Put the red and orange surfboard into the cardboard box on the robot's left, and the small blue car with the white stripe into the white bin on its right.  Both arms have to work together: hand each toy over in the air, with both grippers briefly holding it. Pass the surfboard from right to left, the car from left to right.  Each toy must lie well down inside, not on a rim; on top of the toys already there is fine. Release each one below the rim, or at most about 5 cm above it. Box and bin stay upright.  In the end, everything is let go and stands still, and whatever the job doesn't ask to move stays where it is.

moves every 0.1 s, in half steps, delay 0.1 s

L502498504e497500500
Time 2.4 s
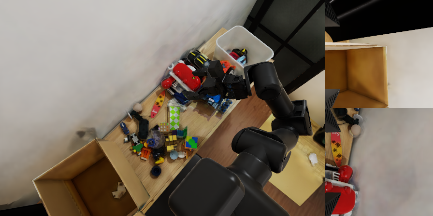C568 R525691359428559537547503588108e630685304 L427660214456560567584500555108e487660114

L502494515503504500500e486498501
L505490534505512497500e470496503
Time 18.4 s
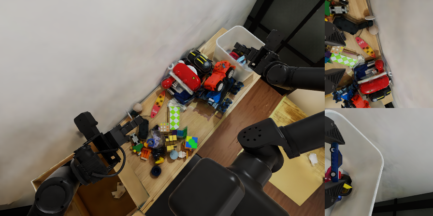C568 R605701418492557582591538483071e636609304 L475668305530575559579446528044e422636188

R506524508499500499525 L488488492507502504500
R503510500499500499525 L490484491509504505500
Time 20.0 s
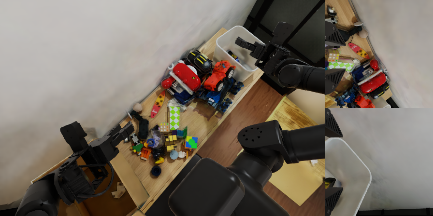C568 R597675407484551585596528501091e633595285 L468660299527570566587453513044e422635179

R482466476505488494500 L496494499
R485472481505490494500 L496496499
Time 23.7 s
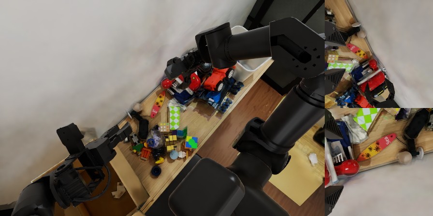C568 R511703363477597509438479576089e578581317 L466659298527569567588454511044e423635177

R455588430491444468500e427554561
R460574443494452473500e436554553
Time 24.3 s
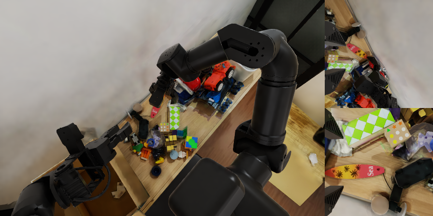C568 R501721349499600501409499542089e562594330 L466659298527569567588454511044e423635177

R497512492e493510507
R501504499
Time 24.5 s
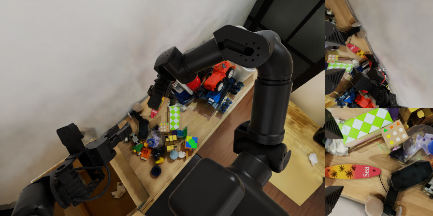C568 R500722349500600500409500541089e561595331 L466659298527569567588454511044e423635177

R503504497
R503502497
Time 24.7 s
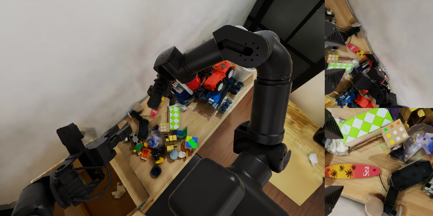C568 R500722348500600500409500541089e561595331 L466659298527569567588454511044e423635177

R503502497
R503502497
R503502497
R503502497
R503502497
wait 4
R492518503500498500467
R484532509500498500467
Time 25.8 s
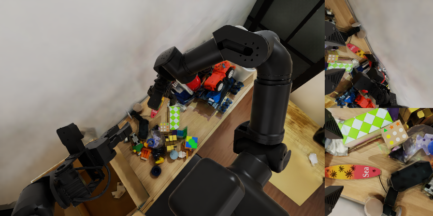C568 R500724349500600499408501540075e560597332 L466659298527569567588454511044e423635177

R479542511501500499474
R477546511501500499490
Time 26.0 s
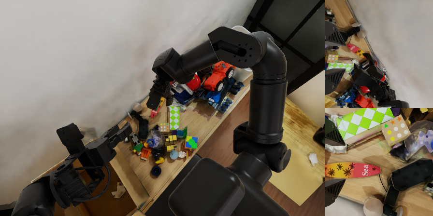C568 R498727350500600500408500540059e557599333 L466659298527569567588454511044e423635177

R481548507
R486546506
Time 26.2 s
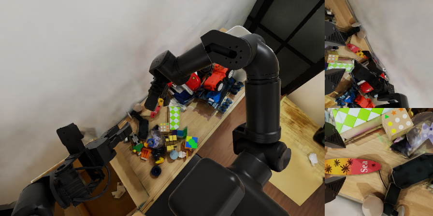C568 R496732351501600500408501540057e554603334 L466659298527569567588454511044e423635177

R492542503
R494540500
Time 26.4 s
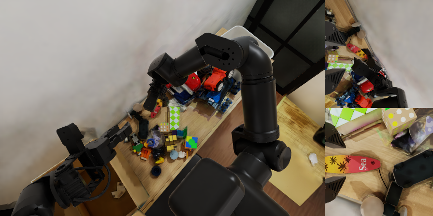C568 R495737351501600500409501540057e551606335 L466659298527569567588454511044e423635177

R496536499
R499532499
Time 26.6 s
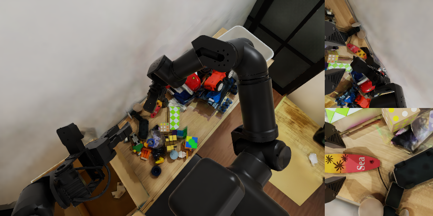C568 R495740351501600500408501540057e550608336 L466659298527569567588454511045e423635177

R500518500501498501463
R500504500501498501463
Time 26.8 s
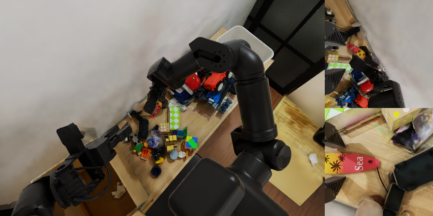C568 R495742351500600500408500540048e549609336 L466659298527569567588454511045e423635177

R500500500500500500473
R499500501500500500481
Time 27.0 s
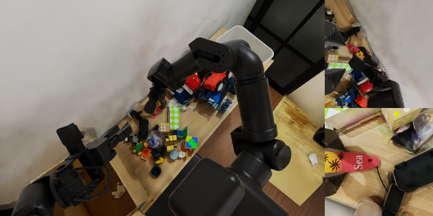C568 R495742351500600500408500539041e549609336 L466659298527569567588454511045e423635177

R499500501500500500481
R499500501500500500481
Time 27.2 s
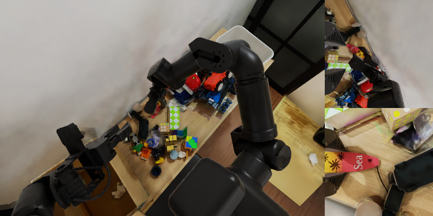C568 R495742351501600500408501539041e549609336 L466659298527569567588454511045e423635177

R501482501
R503464503
R497440500500502506490
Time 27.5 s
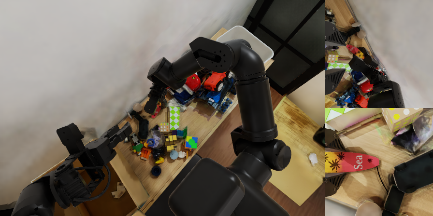C568 R495738351500600500408501539041e552606335 L466659298527569567588454511045e423635177

R496428496498504511490
R496436496498504511490
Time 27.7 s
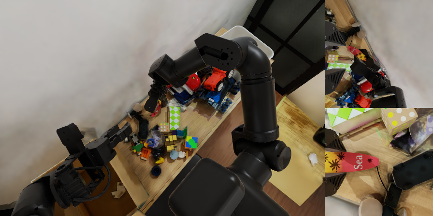C568 R495733350498600499408498540041e555603335 L466659298527569567588454511045e423635177

R488440484495506517490
R480438469492508527490
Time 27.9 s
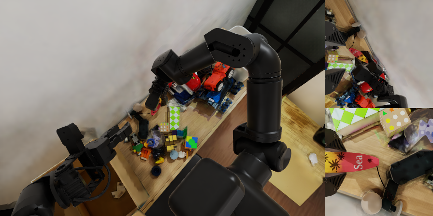C568 R495727349492600497410494542041e561600334 L466659298527569567588454511045e423635177

R482456478494506522490
R483458477494506522490
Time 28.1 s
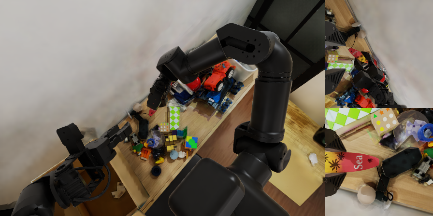C568 R493722346484599495411488545041e567598334 L466659298527569567588454511045e423635177

R475448465493508529490
R483462477494506519490
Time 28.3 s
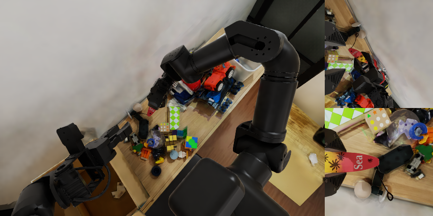C568 R490718342474596493414480548041e572597334 L466659298527569567588454511045e423635177

R485462478494506519490
R477450469493510529490
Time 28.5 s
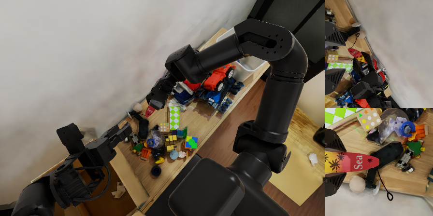C568 R489715340468594492417476550041e578597334 L466659298527569567588454511045e423635177

R485462478495506520490
R486462477494504519490 L502504504
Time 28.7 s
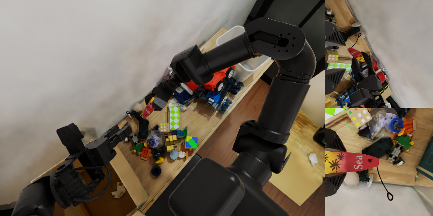C568 R487710337460591490420470552041e582597334 L466659298527569567588454511045e423635177

R477450469490508529490 L502508507501500501500
R484464475493506520490 L504506504
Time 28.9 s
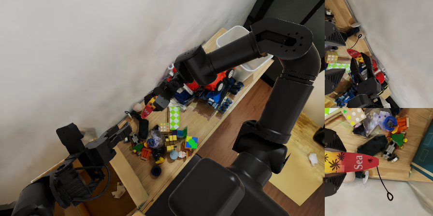C568 R485706334451586489425464555041e587598334 L465659299526568568589455511045e423635177

R486462477494506519490 L510512507
R477448469493510529490 L511516512
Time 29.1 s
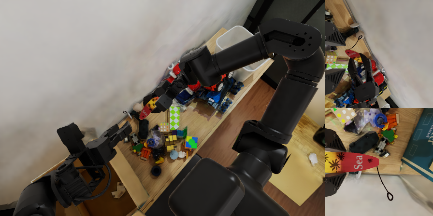C568 R483703332445583488428461558041e592600334 L466659300526568568589455511045e422636178

R485464478495506520490 L509514508
R486464477494504519490 L509518511
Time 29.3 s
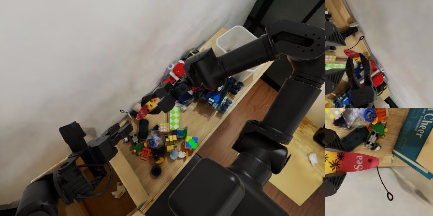C568 R481698328437576488434456561041e597602334 L467661301526568568589455511045e422636179

R477448469492508527490 L512524519
R487464475494506519490 L511520512
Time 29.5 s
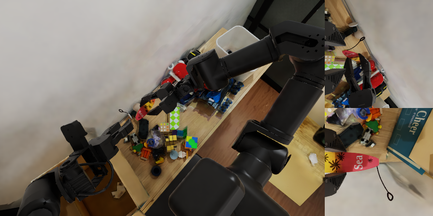C568 R479694326431571488440452564041e599603334 L467662303526568568589455511045e422636180

R487466475494506519490 L512520513
R480456474493508526490 L512524519
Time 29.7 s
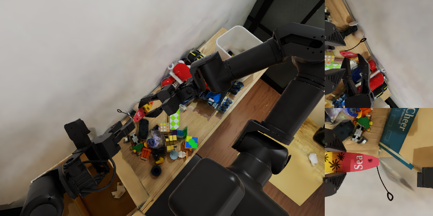C568 R478691324426566488444450566041e603605334 L468664304526568568589455511045e422637182

R486464474494504519490 L512524513
R488470481495504514490 L510518509
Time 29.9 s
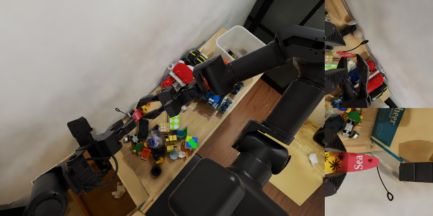C568 R476687321421560488449447568041e605607334 L468666306526568568589455511045e422638183

R488470484497504516490 L509516511
R491474484495504514490 L510516509
